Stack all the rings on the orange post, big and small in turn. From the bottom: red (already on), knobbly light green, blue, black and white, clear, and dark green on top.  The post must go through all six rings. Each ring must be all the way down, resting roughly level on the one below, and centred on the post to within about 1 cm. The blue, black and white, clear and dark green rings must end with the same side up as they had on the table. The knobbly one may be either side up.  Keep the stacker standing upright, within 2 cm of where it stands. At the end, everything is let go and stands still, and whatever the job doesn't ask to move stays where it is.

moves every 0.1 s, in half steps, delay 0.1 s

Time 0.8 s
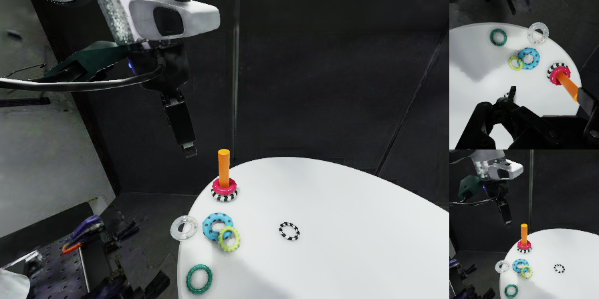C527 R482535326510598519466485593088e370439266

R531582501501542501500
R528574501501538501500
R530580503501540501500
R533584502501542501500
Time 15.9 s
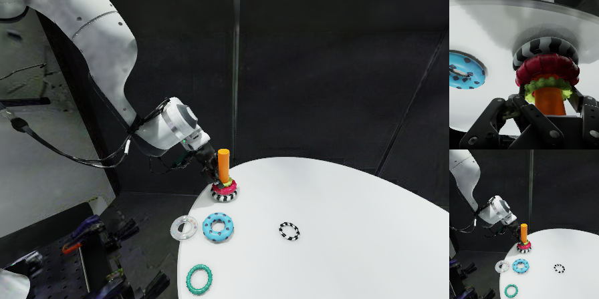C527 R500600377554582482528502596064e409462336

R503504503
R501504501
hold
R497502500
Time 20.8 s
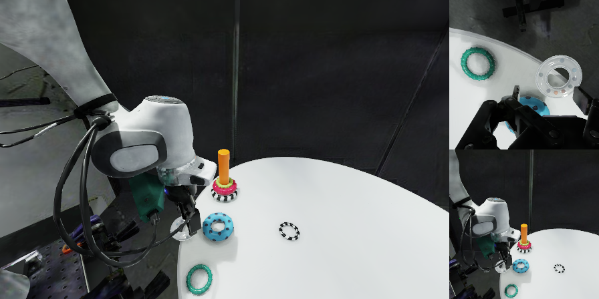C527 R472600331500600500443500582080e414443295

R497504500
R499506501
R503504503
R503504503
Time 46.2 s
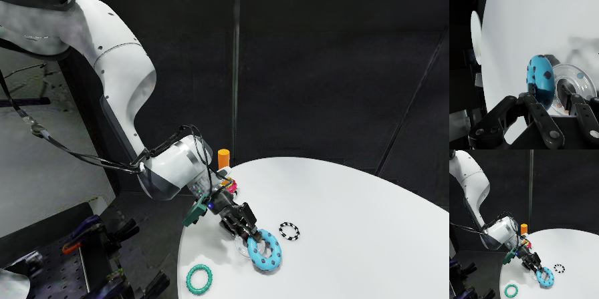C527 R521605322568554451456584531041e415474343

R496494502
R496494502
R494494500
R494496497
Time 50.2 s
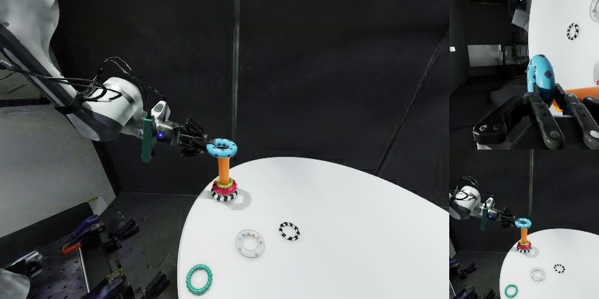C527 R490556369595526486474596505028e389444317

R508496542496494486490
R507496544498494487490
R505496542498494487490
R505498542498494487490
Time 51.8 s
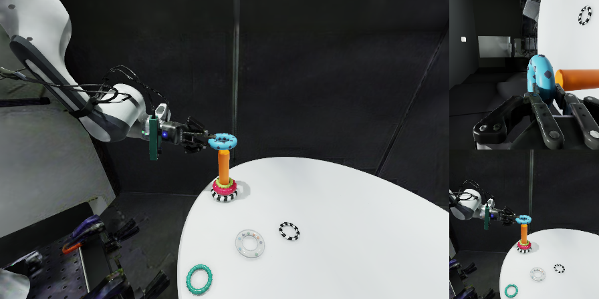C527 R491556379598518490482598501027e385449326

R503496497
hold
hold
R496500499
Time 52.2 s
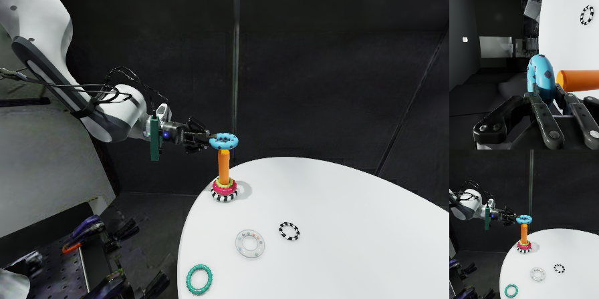C527 R492556379598517490483598501027e385450327

R496500499
R496500499
R497500497
R497500497
R497516497
R497532497
R497544497
R500556497
R501562499
R506564500
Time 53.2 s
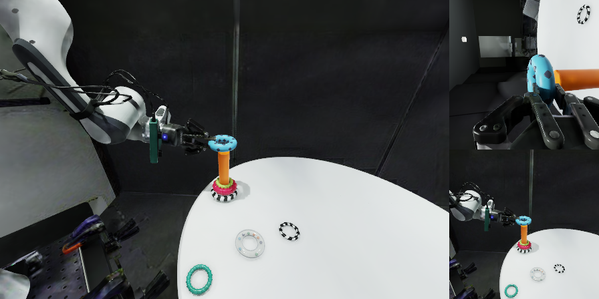C527 R491559379598518491482598502027e384450328

R508562500
R511560502
R512560505
R512562505
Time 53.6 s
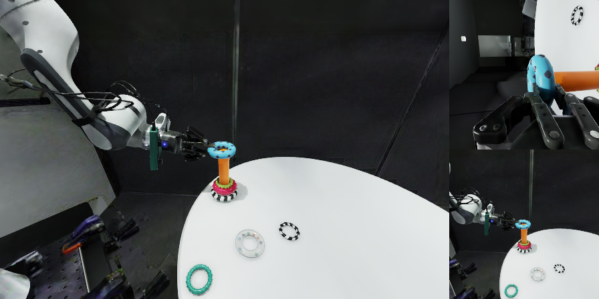C527 R490564378598518491482598502027e384454333

R510582506
R509598505
R510588504
R510590504
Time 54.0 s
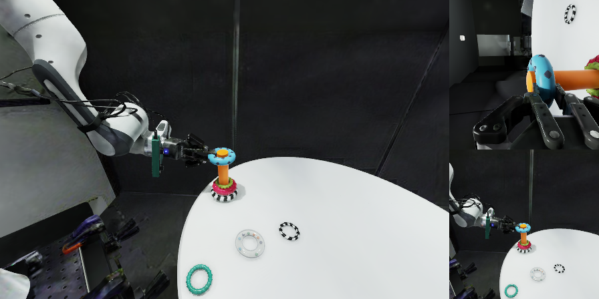C527 R490570378598518492482598502027e383457337

R510586504
R509582502500506503490
R508578500500506503490
R508564500499506504490
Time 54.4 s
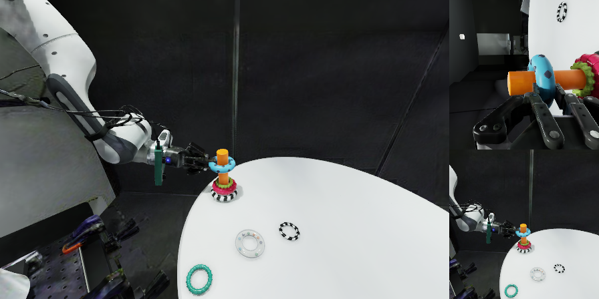C527 R490580379598517492483599501027e383464344

R508560497499506504490
R507554495499506504490
R507554495502506504490
R505554494502506504490
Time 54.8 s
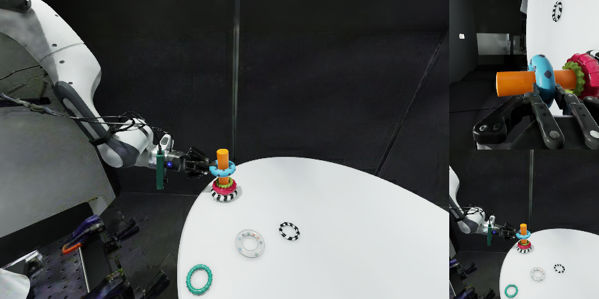C527 R490584379598517492483599501027e383468347

R505554494502506504490
R505554494499506504490
R505550494499506504490
R505546494499506504490
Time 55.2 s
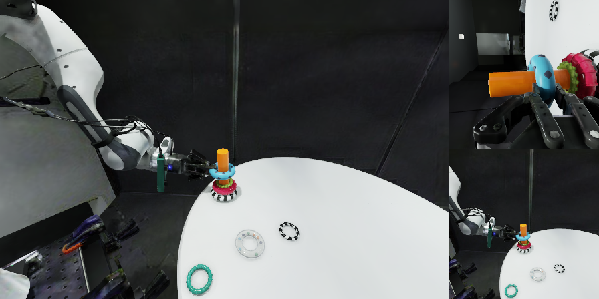C527 R490587379598517492483599501027e383470349

R505540494502506504490
R504536493502506504490
R504534493502506504490
R504534493500506506490
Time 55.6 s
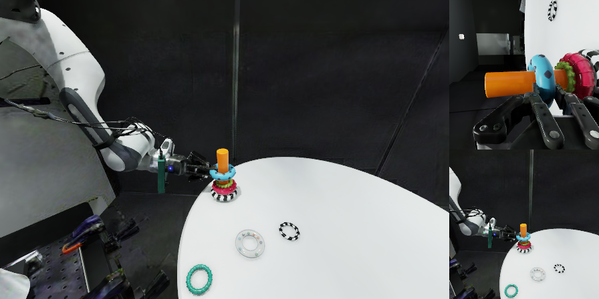C527 R490588380598517492483599501027e383472350

R505530494
R504520496
R503510497
hold
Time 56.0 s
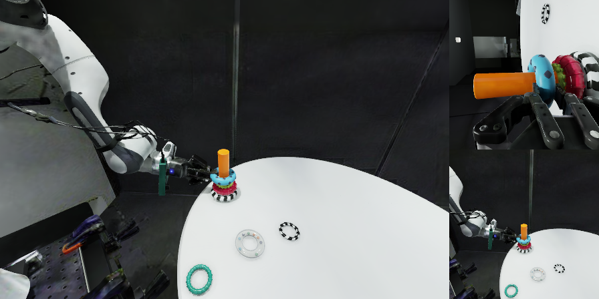C527 R491592379598519490481598502027e385474351

hold
R499496501
R499496499
R499496499
R499496499
R499496499
R499496499
R499496499
R499496499
R499496499499500499514
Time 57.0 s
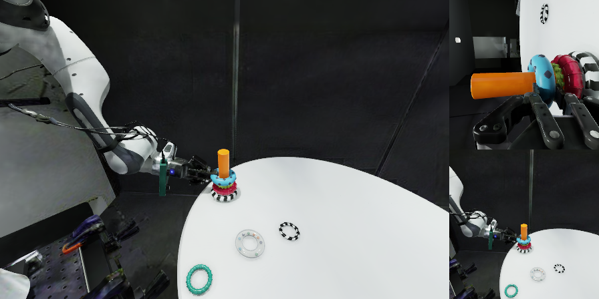C527 R491593379598519490481598502027e385474351

R499496499499500499509
R480494501499500499509
R463492502
R437486505
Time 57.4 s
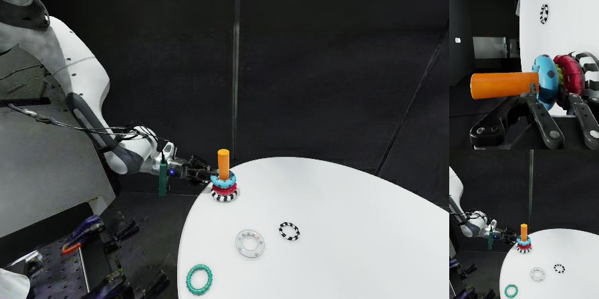C527 R490593379598519490481598502036e384474351

R417478506
R422460482507506498500
R437446457517512502500
R475440429526518504500
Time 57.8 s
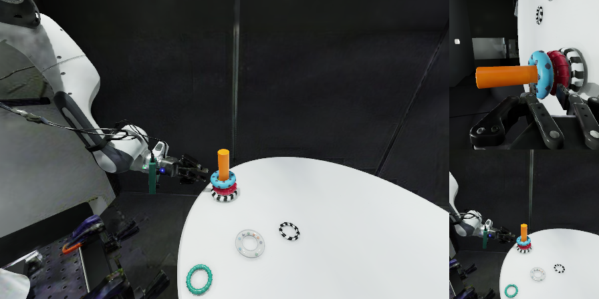C527 R481592380597520489480598504036e381471349

R503438412532522507500
R519444413532522507500
R526450411533524508500
R528456412536524511500
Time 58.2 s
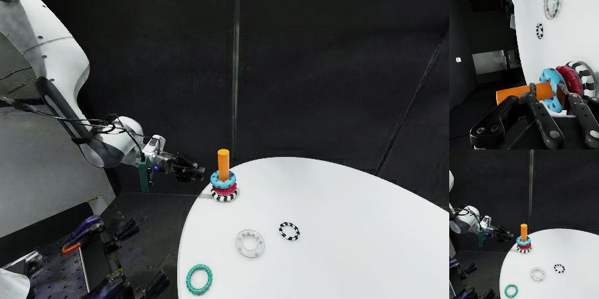C527 R481584370595524482480596519036e382462342

R523464424533520511500
R524464422536520511500
R527464422537518509500
R524468431535516509500
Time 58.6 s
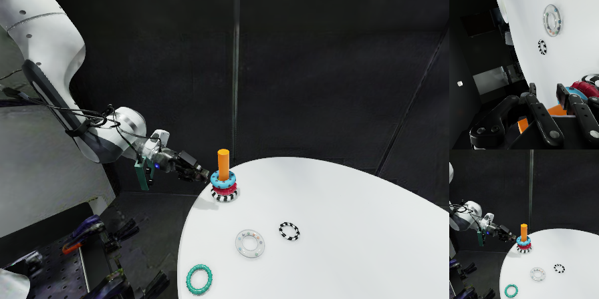C527 R486579359592530474480591536036e388454333

R531472429537518509500
R538474430542522510500
R529482446533516508500
R541490451536518508500
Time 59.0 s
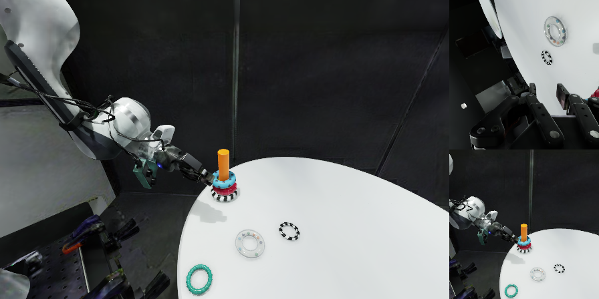C527 R490575350588537470482584551036e392449324

R551500452540520509500
R568514456544524510500
R581522463546526509500
R570516479533518505500
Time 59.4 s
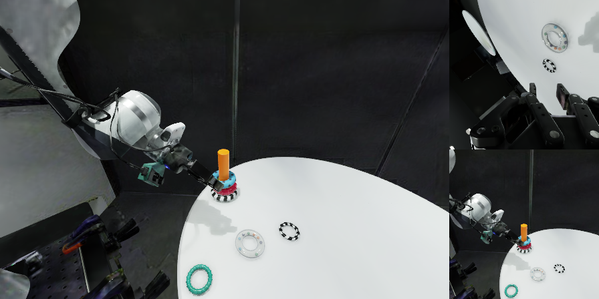C527 R498576341581549468486570570036e398446318

R573526490531518504500
R578540500530518503500
R577546501527518503500
R585554498527520503500
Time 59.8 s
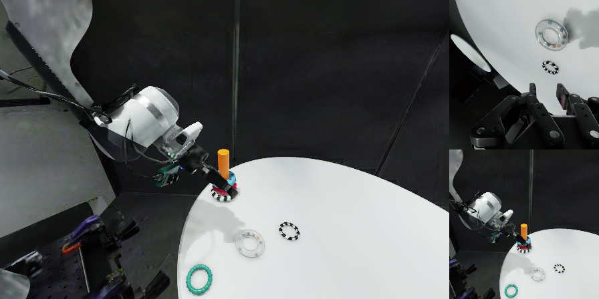C527 R508578338575559469491555583036e403447317

R591560498529522504500
R581558500527520503500
R586562499529520504500
R587566502530522505500
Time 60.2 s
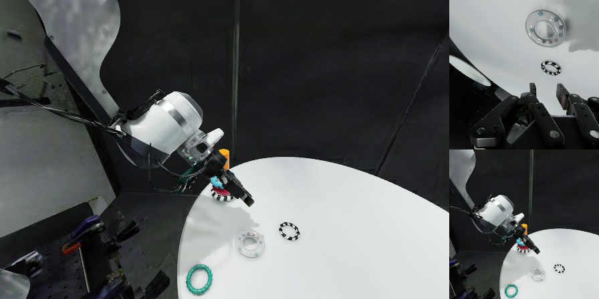C527 R519583337570565471499542591036e410452322

R581562502527520506500
R585564501527520506500
R587568502530522505500
R581566502527520506500
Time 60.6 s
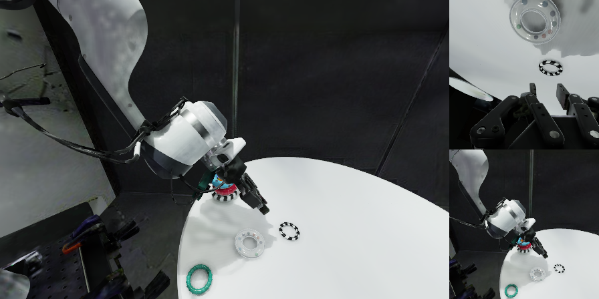C527 R529589336564572474509527596036e419459325

R578566503526518507500
R572562503523514507500
R565558505520512505500
R555552504517508505500
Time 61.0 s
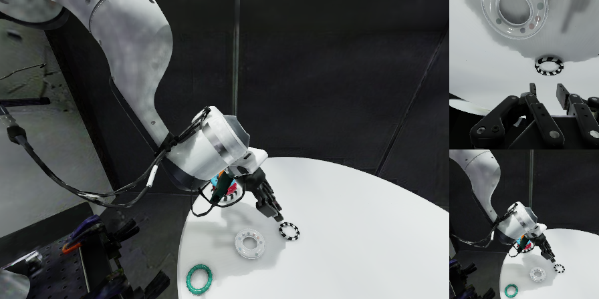C527 R540594335559577478519513597036e429465324

R540546506510504504500
R533544505509504505500
R527540506507502504500
R524538506507502504500
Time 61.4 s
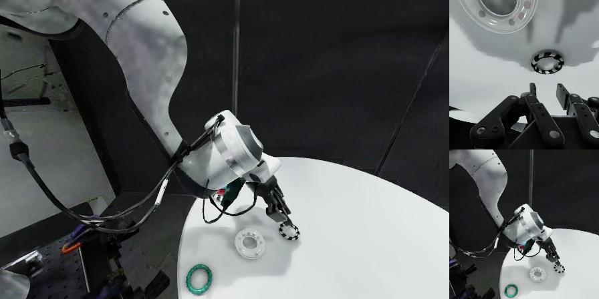C527 R546598335558580481524505597036e434469322

R521538503506502503500
R521538503504502504500
R521538503504502504500
R520538505506500505500
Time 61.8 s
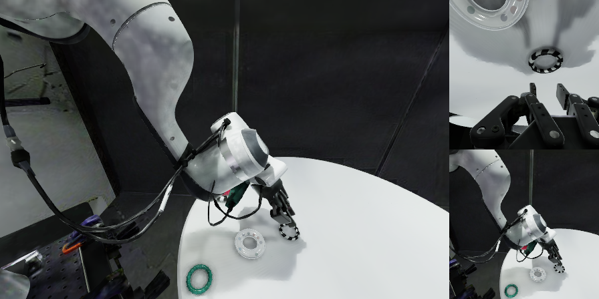C527 R549599335557581483527501596036e437471321

R514536502
R509534502
R503532503
R502530504
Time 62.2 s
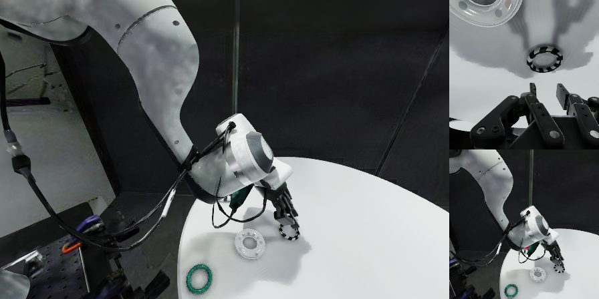C527 R551600334556582484528499596036e439472319

R500530506
R502526504
R501518501
R503508500
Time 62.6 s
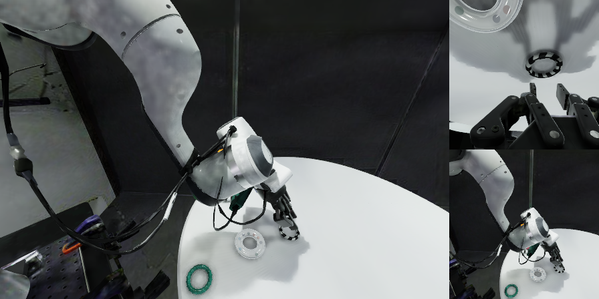C527 R551603335555582485527500596036e440474320

hold
R501496499
R499496499
R497496500
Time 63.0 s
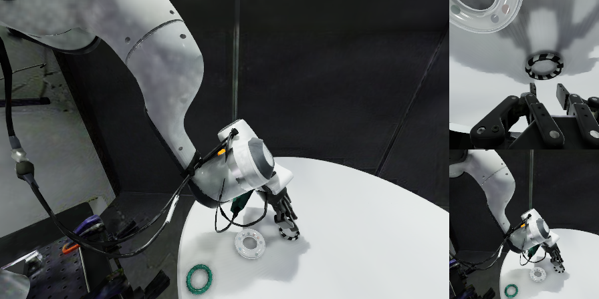C527 R551604335555582485527500596036e441475320

R497498500
R497498500
R497498500
R496498499
R496498499
R496498499
R496498499500502500538
R496498499500502500538
R499512499500502500535
R499526499500502500526
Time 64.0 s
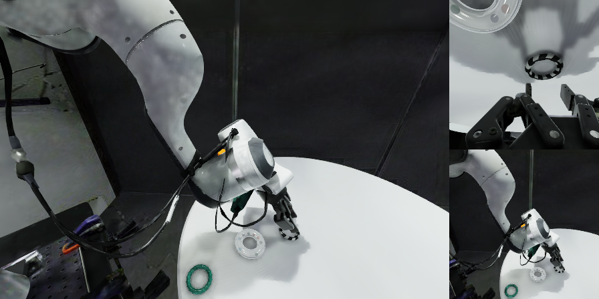C527 R551604335555582485527500596052e441475320

R499534499500502500518
R500538500500502500509
R504536501
R509532502
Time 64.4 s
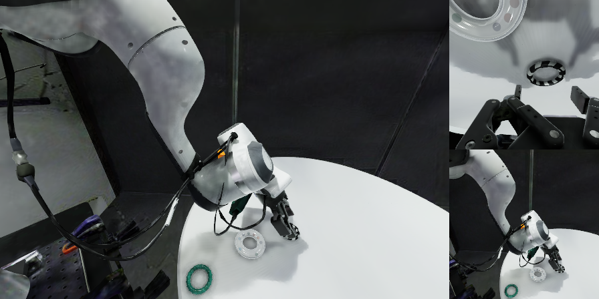C527 R550607335554583485526501596075e442476320

R513528504
R514528502
R514528502
R513526504
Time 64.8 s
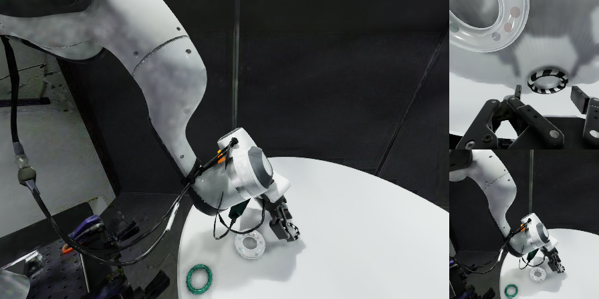C527 R550611334553583485527501596075e442478321

R514520505
R514514505
R514508505
R513506504
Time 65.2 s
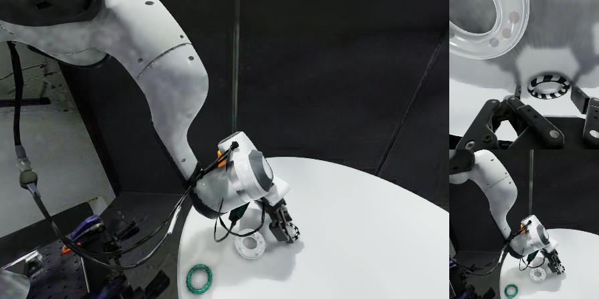C527 R550613335553583485527501596075e443480322

R511506502
R509508502
R506506503
R504504501
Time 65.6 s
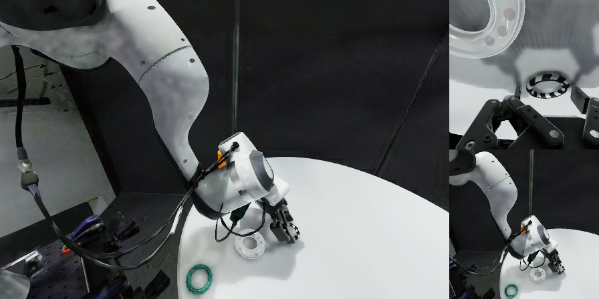C527 R551613335554582484527500596075e443481323

hold
hold
hold
hold
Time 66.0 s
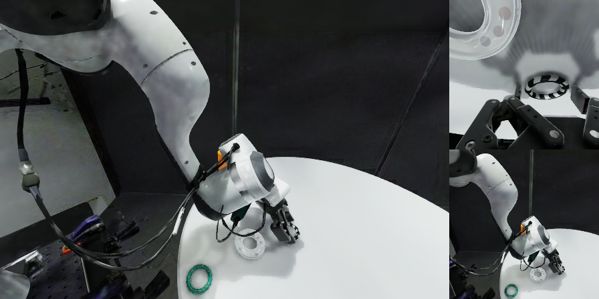C527 R552614335555582484528500596075e443483324

hold
hold
R497498500500500500472
R497498500500498500472
R497498500500500500475
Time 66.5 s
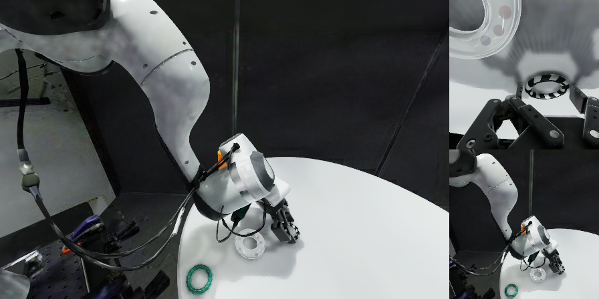C527 R552613335555582484528500596067e443482324

R494502500499500501484
R493504502499500501486
R494504500499500501486
R493504499499500501486
R493504499
R493504499
R493504499
R493504499
R493504499
R494504497
R494504497
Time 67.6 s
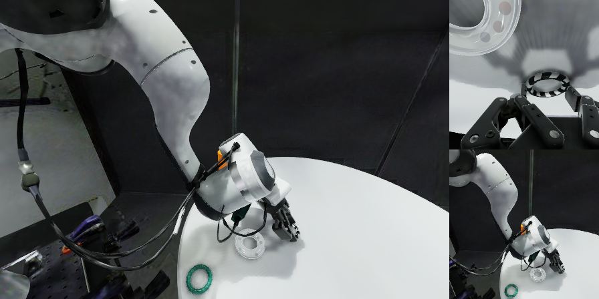C527 R552613335555582485527500596060e443482324

R494502497
R493480499
R493458499
R481422507500496500490
R474386509500492500490
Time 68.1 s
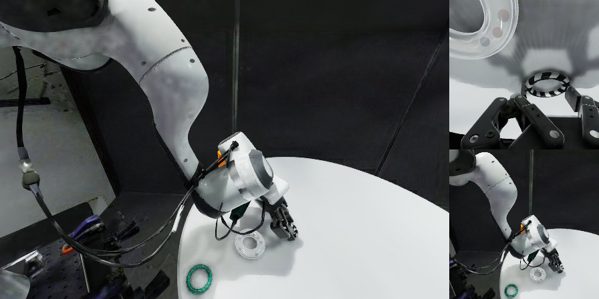C527 R551612336555582484527500596060e442480324

R451362518499486499490
R428354527499482499490
R406356534497478500490
R394362534497476500490
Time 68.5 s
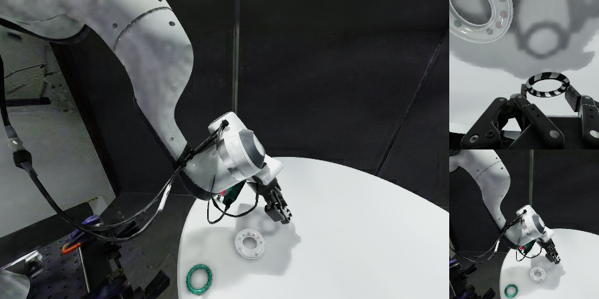C527 R544598342556582489520499598060e435469321

R394364532496476499490
R395366527497478497490
R398366527499478499490
R398366527499478499490
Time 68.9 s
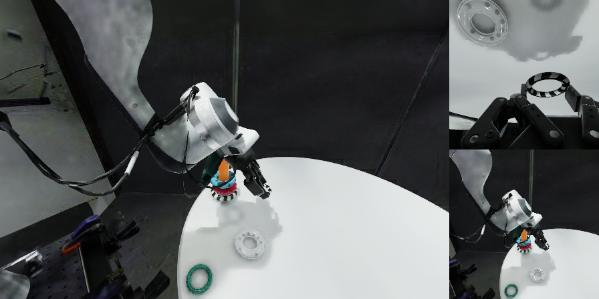C527 R529582351556582496508500600060e422454315

R400368528499476499490
R398368530499476499490
R410388535500478500490
R423406538500480500490
